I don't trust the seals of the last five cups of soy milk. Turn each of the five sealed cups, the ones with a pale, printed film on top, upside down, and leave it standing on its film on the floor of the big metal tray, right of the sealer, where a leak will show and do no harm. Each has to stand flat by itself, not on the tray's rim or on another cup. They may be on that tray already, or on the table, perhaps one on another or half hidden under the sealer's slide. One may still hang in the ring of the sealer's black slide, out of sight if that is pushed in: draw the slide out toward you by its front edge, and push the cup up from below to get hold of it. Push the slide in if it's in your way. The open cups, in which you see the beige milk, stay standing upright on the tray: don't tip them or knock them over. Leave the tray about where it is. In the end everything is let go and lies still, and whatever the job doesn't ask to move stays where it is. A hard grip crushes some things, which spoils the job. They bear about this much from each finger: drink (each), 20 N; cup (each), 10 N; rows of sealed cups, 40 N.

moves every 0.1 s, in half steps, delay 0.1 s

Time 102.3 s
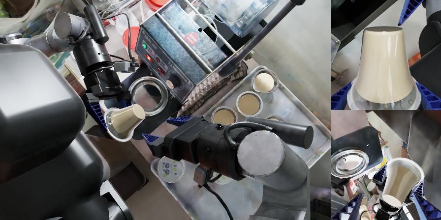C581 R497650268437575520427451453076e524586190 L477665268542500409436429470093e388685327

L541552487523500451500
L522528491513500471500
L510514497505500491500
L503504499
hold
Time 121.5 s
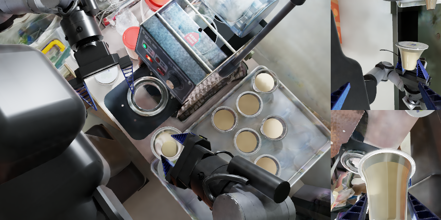C581 R511669255463585538442512419056e520623169 L469661288541525412591500542102e377660355

R603582459488558504500 L490504509
R603584459488558504500 L497504503
R605584460489558502500
R603586459488558504500
R598586460490554505500
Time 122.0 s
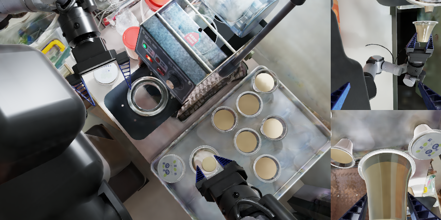C581 R538690245483589543409503458056e511633162 L468662289541525413590500543102e375659354

R596586459490554503500
R576590468492542504500e504508506
R553592479495528502500e509514510
R526590488496514500500
R507586498
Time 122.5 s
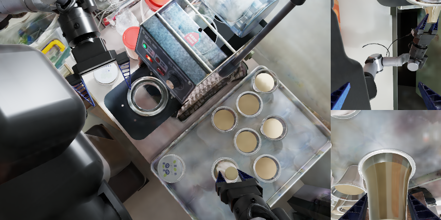C581 R555713238496591541401500490056e510637163 L468662289541525412591500542102e375659354

R499562502
R502538501
R506514502
R503504503
hold
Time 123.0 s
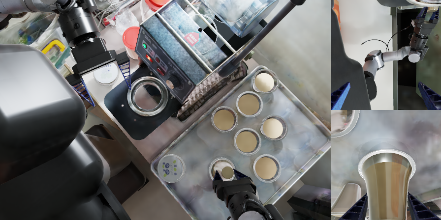C581 R555723238495591541401499490056e510643165 L468662289541525412591500542102e375659354

hold
hold
R504506501
R504512501
R504522500
R504530500
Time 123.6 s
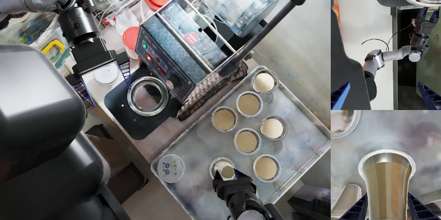C581 R556726238495591541401500490056e510644166 L468662289541525412591500542102e375659354

R503526499
R502520501
R504506501500500500523
R502496501500500500523
R500470500500500500539
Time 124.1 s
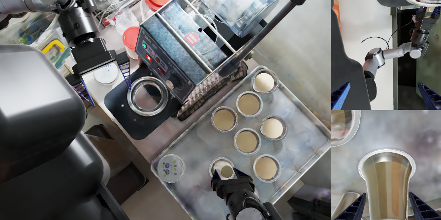C581 R556729238496591541401500490077e511645167 L468662289541526412591500542102e375659354

R500448500500500500527
R492436504498486499514
R482434508498472499500
R470448519497446497500
R459464525496426494500
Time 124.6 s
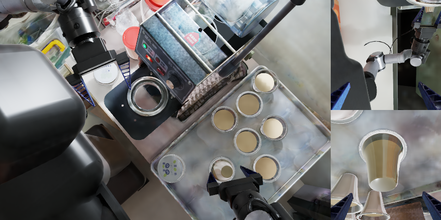C581 R552715240488592538405500468103e515640168 L468662289541526412591500542102e375659354

R446478525496418494500
R437486521496414494500
R424492515496410492500
R419494511497410490500
R413494504497410490500
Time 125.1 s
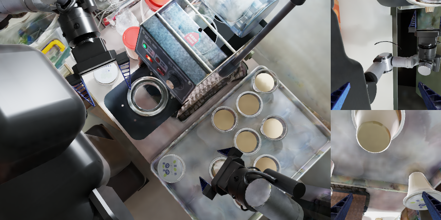C581 R535711244472594517456503410103e524639177 L468662289541526412591500542102e375659354

R412492501497410490500
R414490496496412492500
R415490492496412494500
R429506491498430495500e524492534
R441522491498446495500e519490529
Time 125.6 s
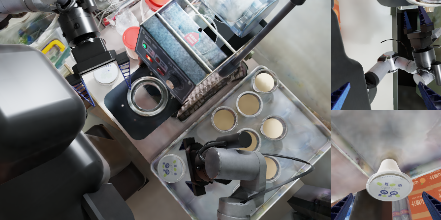C581 R514710243474596494530502405103e529642185 L468662289541526412591500542102e375659354

R466534487497470497500
R477538494499488502500
R491524495
R495508496e504492501
Re504488501
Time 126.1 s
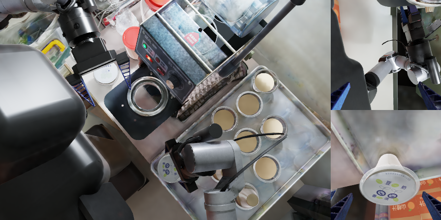C581 R509716242476597490542501409103e530642188 L468662289541526412591500542102e375659354

hold
hold
hold
R498500495
R496500494
R495506492
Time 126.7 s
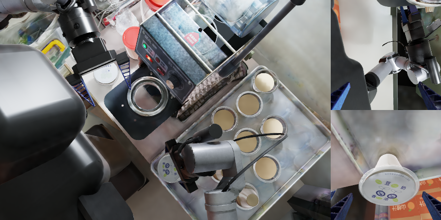C581 R509716241476597489542500409103e530641187 L468662289541526412591500542102e375659354

R495510492
R494520493e502492501
R491528495e503496503
R496524494498500499495
R497518497498500499495
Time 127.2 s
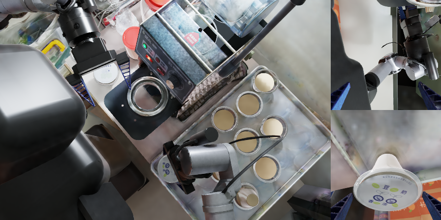C581 R508721239476597489542500409102e530640187 L468662289541526412591500542102e375659354

R496510499500500500493
R498504499500500500493
R500500500500500500494
hold
hold
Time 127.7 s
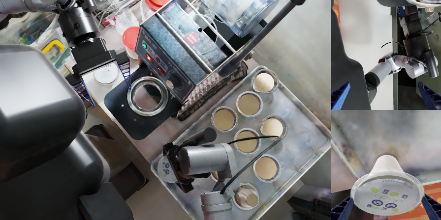C581 R507722239476597489542500409095e530641187 L468662289541526412591500542102e376659355

R500496500500500500495 L498492495505506491500
R500492500500500500507 L497486490510510485500
R500470500498502499500 L494470481518520468500
R499452502498504499500 L491458473526528454500
R497442514488522498500 L490450469530532447500
R490438522480542497500 L490450469532532443500
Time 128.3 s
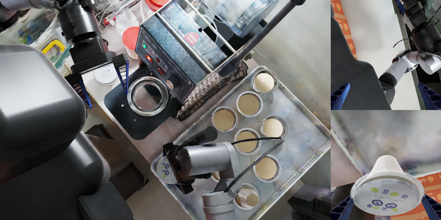C581 R506714239475596485534494406095e532638189 L466655284532531411592466522102e384659358

R485440535473560498500e525486552 L490450469532534442500
R482446536465572498500e527482559 L491450471532534443500
R480448537460574498500 L499452478530532443500
R477446538460576498500 L505454487527530440500
R479442539463578501500 L513458494525530439500
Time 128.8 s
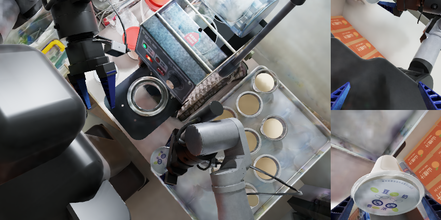C581 R500699248464590475470463412095e537634200 L465643279525541412562423482102e402655362

R477436538464578504500e513458522 L519462501525528439500
R477430538466578506500e512446509 L526476505527524440500
R479428539466578506500 L531488507527522440500
R476424540464580510500 L539502510529522440500
R475420544466580511500 L544510514530520441500
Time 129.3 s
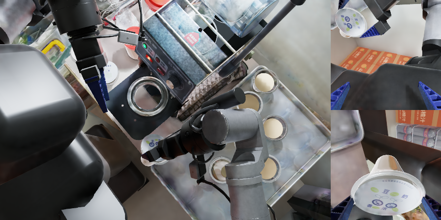C581 R493681258440578481428437471095e539626203 L472640280531548418506413452102e415652362

R476412549464578512500 L542514513529518445500
R473406550463576514500 L538514512528518447500
R475406550465572515500 L525510507520512463500
R474408548465568513500 L514504503513508477500
R480430537475550510500 L504502500506504489500
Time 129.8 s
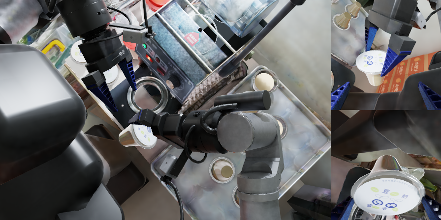C581 R486658270425566504442432545095e538616199 L481643284540551424467431436102e419653360

R486452525485532507500
R492476510492516504500
R497492503
hold
hold
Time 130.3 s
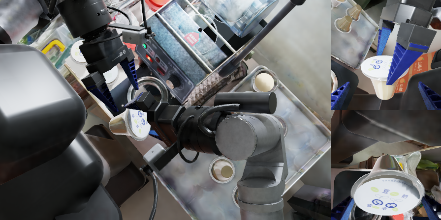C581 R485652273424565510451434557095e537612198 L481643283541551424466431436102e420654360

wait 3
L505506491
L508510484
L514520469
L520528458
L517530455
L515526459
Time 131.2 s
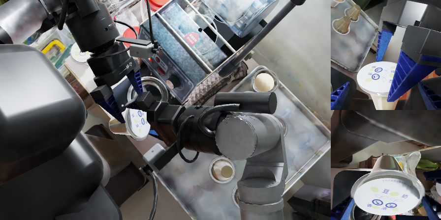C581 R485652273424565510451434557095e537612198 L485648276541551424466431436102e423656357

L512518468500502500495
L508514478500502500495
L504506489500500500493
L501502496500500500493
L500500500500500500494
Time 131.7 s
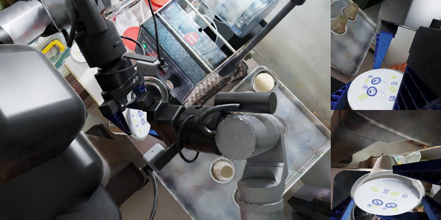C581 R485652273424565510451434557095e537612198 L487651271541551424466431436094e425658355

hold
hold
R500500500500500500514 L500500500500500500495
R500498500500500500509 L500500500500500500507
R507492498500500500506
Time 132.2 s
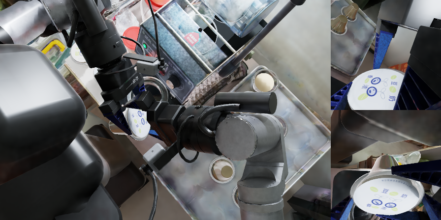C581 R485652273424564510451434557103e537611198 L487651271541551424466431436093e425658355

R516488497
R542468496 L500498500
R563450491 L502496501497498501500
R570446496506502500495 L504482501491486514500
R567452497511502500495 L506470502484474526500
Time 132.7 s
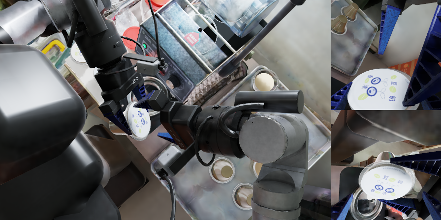C581 R495643272424564511451433556102e537610198 L488650271542551424473428437093e426656355

R553470501515500499493 L507450503475462538500
R539484504522500499493 L509438505469450548500
R532496501523500502493 L507436503468452557500
R530498500525500503493 L503442499466458562500
R526500499525498503493 L500450496466466568500
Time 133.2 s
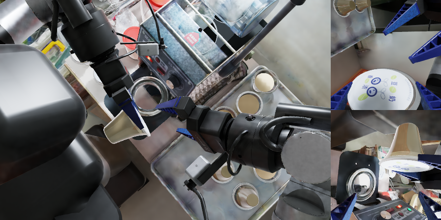C581 R505638272423561521451423541089e535609194 L489636271546552428535415461093e430647358

R522500498522498504493 L494458493465474572500
R517500494521498506493 L495460492462476573500
R513502488523496506493e489496477 L495462490461476575500
R512504485523494506493e489496479 L495470492461474575500
R512506485521494508500 L493480495463472576500
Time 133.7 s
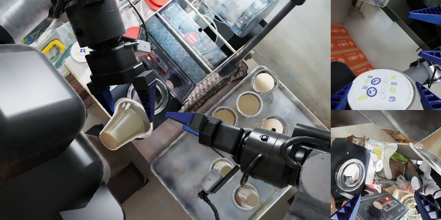C581 R508637270420551530453414519077e533610189 L487626269528552419588453500093e434640359

R508504484521496508500 L495494502466470575500e489516502
R506504483521496508500 L496506505468468575500e479524505
R501500485520494503500 L494512504467468577500
R497496486522494499500 L493516506467468577500
R490490486522496498500 L492538499467470577500
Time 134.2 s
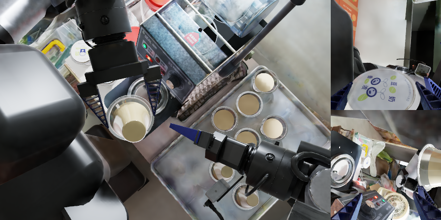C581 R509637267416541535456410498076e531610185 L485627269519542411591526532093e429644360

R486490486522496498500 L489558494467472577500
R485490488523496496500 L487576489468478574500
R485492488520496497500 L488580487468480569500
R489494489514498497500 L489560489476486549500
R494498493509498499500 L491538495485492529500
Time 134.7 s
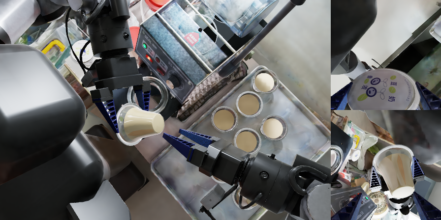C581 R505634264416536540453414480076e528607180 L483643267517527405551580532093e418654360

R497500497e498508495 L497516497493498512500
L498506499
hold
hold
hold
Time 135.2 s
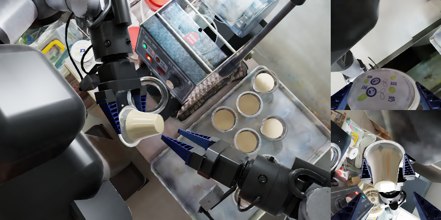C581 R505633264415535540454414478076e527607179 L483646267517526405546583531093e415657359

hold
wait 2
R490506505
R481510510
R464518516
R451526522
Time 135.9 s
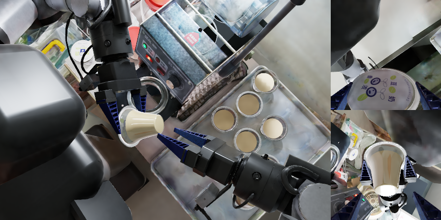C581 R501636266416536540453415478076e527607179 L483645267516526405546584530093e415657359

R449526522500500500495
R455522517500500500495
R470514512498500499493
R483510506498500499493e501514496
R492504504500500500493e501514496
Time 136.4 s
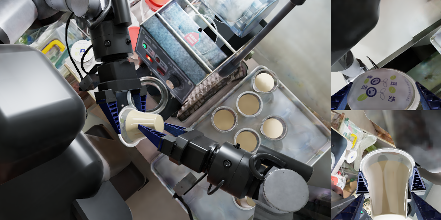C581 R492640270416536540453415478066e526607178 L483645267516526405546584530093e415657359

R497500501502500501493
R501500503500502500493
R501500503500502500493
R501500503500500500494
R502500501500500500495
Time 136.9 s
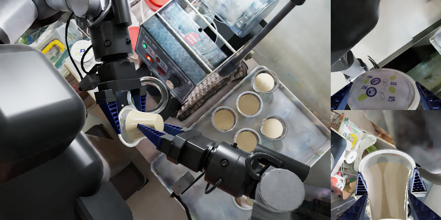C581 R491640270415536540453414478059e527608178 L483646267516526405546584530093e415657359

hold
hold
R500500500500500500507
hold
L500500500500500500514
L500500500500500500511
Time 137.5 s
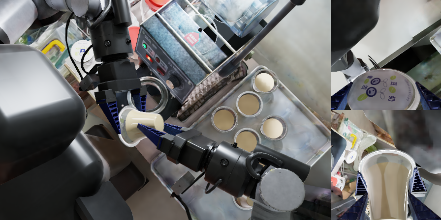C581 R491640270416536540453414478059e527608178 L483645267516525405546584530096e414657359

R506496500 L498498506500500500507
R511494500 L497498514
R530506499499502491500 L491498537
R546522496500502483500 L485498556504500500500
R561558491499504468500e500506496 L469520567514502492500
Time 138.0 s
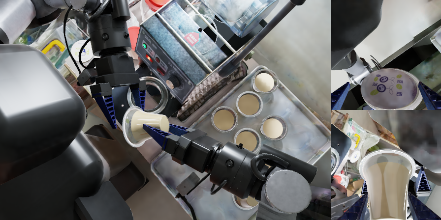C581 R497643269418542540448417479059e526608178 L481644273516526405547583530103e410656360

R569590487497504456500e493496491 L453544570521506484500
R569608485497506450500 L434572567527510478500
R571616482498506448500 L421590564533514474500
R566620478495506449500 L422602567539514476500
R565620479494506449500 L431604570541514477500
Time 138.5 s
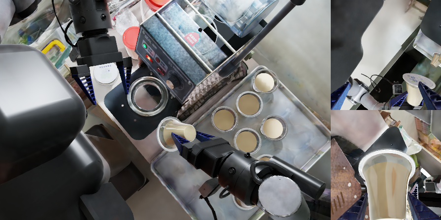C581 R517671266448574543415450484059e524604176 L465662291514547413567560544103e393654362

R563620479494506447500 L442606575542516479500
R563618479496504447500 L449608579543514482500
R555616478496504454500 L456608584543514482500
R547614483498504461500 L457608587541516481500
R525608490498502476500 L459606587539516480500
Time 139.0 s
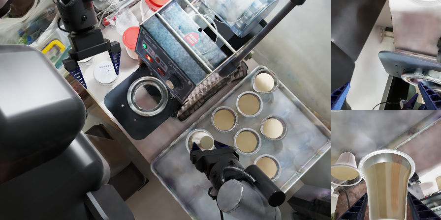C581 R535702260491591541401495490059e522605175 L453690311516574435584525549103e377652359

R508602496500502487500 L459606587539516482500
R502586501e502594488 L469600567533512485500
R498572499e497586490 L478592547526510488500
R504542501 L487570517515506495500
R502520501 L496552494
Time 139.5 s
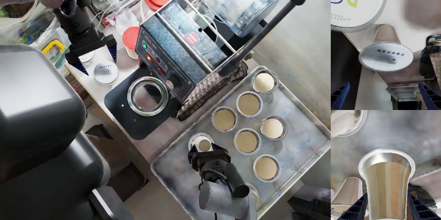C581 R536722260496591541400500491059e524622173 L447713327521586455590500543103e367653354

R500506500 L500528489
L498512495
L497506501
L497504501
L497504501
L497504501
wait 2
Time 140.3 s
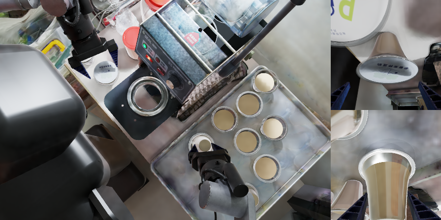C581 R536722260496591541400500490058e524625173 L447717325521587454590501543103e367656353

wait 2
R499506502 L502504501
R499514502 L506506502
R498524499 L507510503501502498500
R498530499 L509514503
R498528499 L508520495
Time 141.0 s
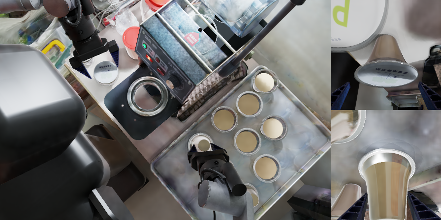C581 R536727260496591541400500491058e523628173 L448719326521587454591500542103e368657352

R500522500 L511524489
R502512501500500500520 L509522486
R502506501500500500520 L508518490
R501502498500500500512 L504510495500500500495
L503502499500500500495
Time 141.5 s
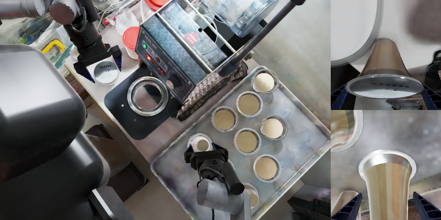C581 R536730260496591541400500491077e523631173 L449724323521586454591501542102e369660351

L504498501503500499493
L502498501503500499493
L503498499500500500495
hold
hold
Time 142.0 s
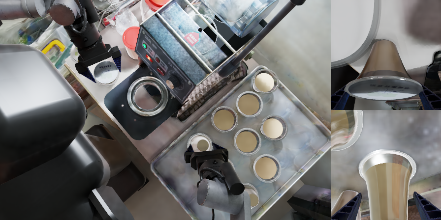C581 R536729260496591541400500491077e523630173 L450724323521587455591500542095e369660351

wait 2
R500488500 L500494500500500500495
R500474500 L500490500500500500507
R499448502501500503500 L498470499497500501500
R497428501500502506500 L497450497496498500500
R496420494502510524500 L484430481479488509500
